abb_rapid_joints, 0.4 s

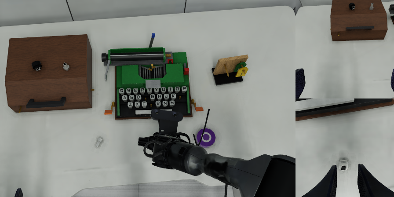R joints 58 103 -53 -30 41 88, 241 -82 58, 33 -7 -94, -19 -98 1, 23. L joints 5 1 -30 -3 67 4, 100 303 245, 84 1 -55, -1 -100 -3, 100. Camera 23 -17 946, 37 -2 -93, -7 -100 0
T_ROB_R: MoveAbsJ [57.6,103.1,-53.0,-29.9,41.2,88.3], vmax, fine, tool0;
T_ROB_R: g_MoveTo 22.6;
T_ROB_L: MoveAbsJ [4.8,0.7,-29.7,-2.8,66.8,4.4], vmax, fine, tool0;
T_ROB_L: g_MoveTo 100.2;

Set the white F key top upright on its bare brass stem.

T_ROB_R: MoveAbsJ [57.7,103.7,-53.6,-30.6,41.0,88.6], vmax, fine, tool0;
T_ROB_R: g_MoveTo 21.4;
